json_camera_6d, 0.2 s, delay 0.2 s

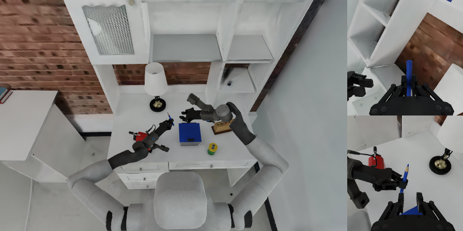R 49 -2 1074, -74 2 67, 42 -77 48, 23. L -12 28 1148, 65 -61 46, -66 -15 74, 8. Camera 1195, 1 -57 -82
{"right": {"position": [0.049, -0.002, 1.074], "rotation": [-0.525, -0.635, -0.567, 0.416, -0.773, 0.480], "gripper": 0.023}, "left": {"position": [-0.012, 0.028, 1.148], "rotation": [0.380, 0.780, 0.496, -0.659, -0.147, 0.737], "gripper": 0.008}}

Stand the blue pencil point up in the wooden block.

{"right": {"position": [0.055, -0.006, 1.066], "rotation": [-0.473, -0.691, -0.547, 0.471, -0.723, 0.506], "gripper": 0.024}, "left": {"position": [0.001, 0.020, 1.143], "rotation": [0.188, 0.724, 0.663, -0.634, -0.427, 0.645], "gripper": 0.000}}
